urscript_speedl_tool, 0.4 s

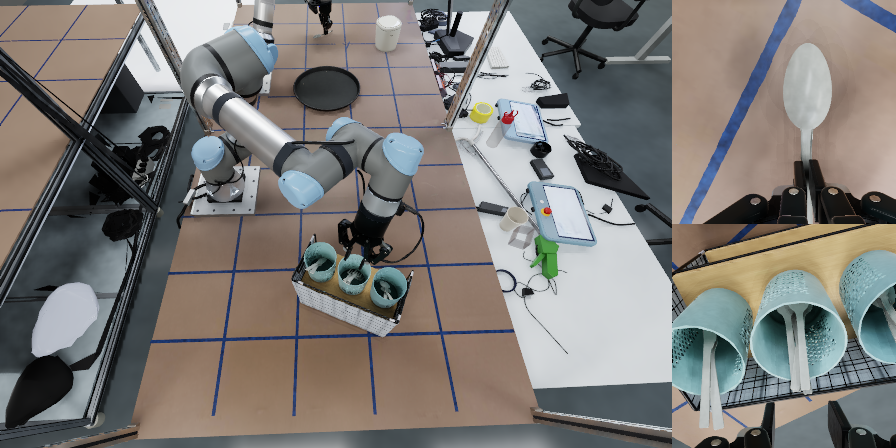R 49 676 267, -24 91 -34, 82 0 -57, 40. L -60 984 1883, 0 100 0, -50 0 87, 7. Camera 1022, 0 88 48, 100 0 0

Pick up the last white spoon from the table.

speedl(in_tool([0.000, 0.000, 0.000, 0.00, 0.00, 0.00]), a=5) # right
rq_move(139) # right
speedl(in_tool([-0.010, -0.023, -0.004, 0.01, -0.02, 0.05]), a=5) # left
rq_move(255) # left
